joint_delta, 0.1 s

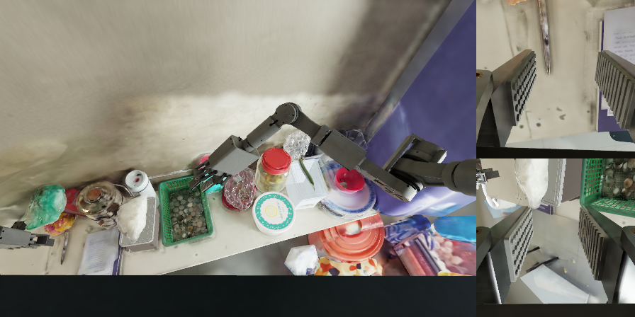R joints -52 97 61 -78 64 74 33, 381 113 355, -19 68 -71, 19 -68 -71, 34. L joints 108 58 -72 -90 -42 45 -29, 268 656 153, 17 -2 -98, 11 -99 4, 44. Torso joints 386. Base. Head 0 54. Camera 61 1 943, 58 0 -82, 0 -100 1

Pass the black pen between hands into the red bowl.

R500500500500500500500501 L499514500511521488495502 E500500
